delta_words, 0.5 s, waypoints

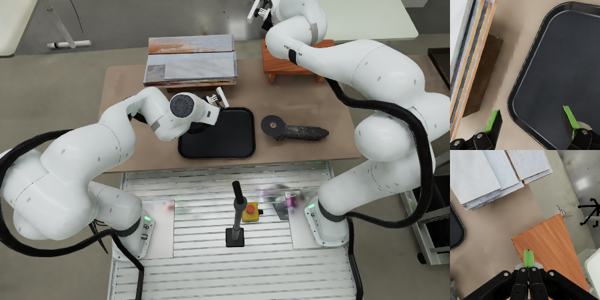R 165 775 832, -13 91 40, 40 -32 86, 0. L -101 932 605, 10 87 49, 49 39 -78, 88. Camera 1069, -1 91 42, 100 2 0

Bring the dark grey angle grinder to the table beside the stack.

R up 3 away 2 tipaway 0 close 1 L right 191 up 4 near 55 tipaway 5 cw 18 tipleft 13
